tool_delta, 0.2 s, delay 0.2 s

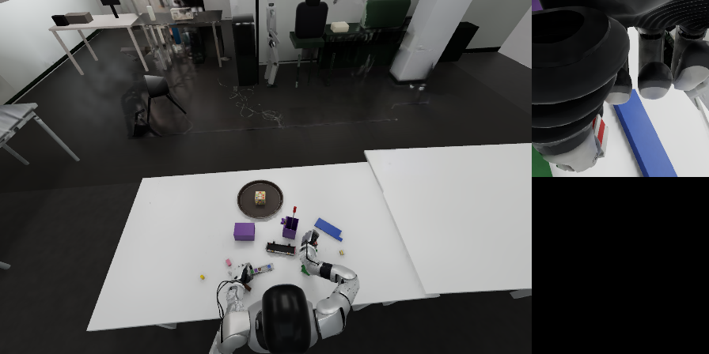R 218 1015 423, 65 76 6, 16 -5 -99, 18, tips -6 -84 130, -7 -115 130, 4 -79 86, 19 -84 84, 33 -87 74. L -84 1045 298, 55 81 20, -29 -3 96, 18, tips -10 82 132, -13 113 133, -1 79 85, 14 83 83, 28 83 77. Camera 1062, -1 77 64, 100 2 0

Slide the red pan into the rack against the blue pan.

R468525465503461489482i500500500m500500500r500500500 L500500500500500500482t500500500i500499500
